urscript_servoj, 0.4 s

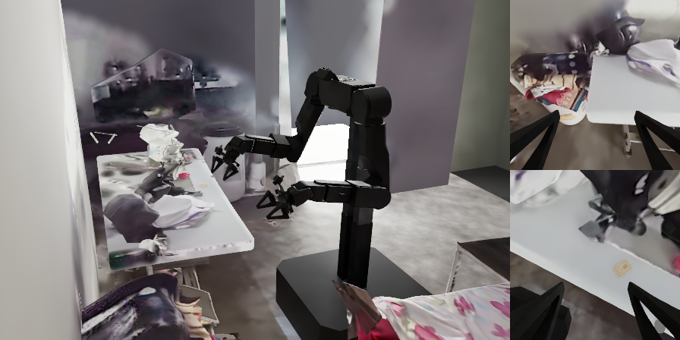R joints -13 21 5 -93 -18 20 62, 489 -244 70, 63 17 -76, 42 -90 15, 84. L joints -4 -5 1 105 4 0 -31, 445 238 92, 94 3 -35, 2 -100 -2, 99. Camera 972 1636 798, -31 -89 -34, -94 33 0
servoj([-0.2320, 0.3674, 0.0889, -1.6218, -0.3190, 0.3433, 1.0857]) # right
rq_move(42) # right
servoj([-0.0679, -0.0930, 0.0174, 1.8304, 0.0733, 0.0080, -0.5472]) # left
rq_move(2) # left

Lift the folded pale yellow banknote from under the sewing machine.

servoj([-0.4480, 0.4358, 0.2053, -1.3604, -0.4251, 0.5519, 1.2470]) # right
rq_move(64) # right
rq_move(3) # left
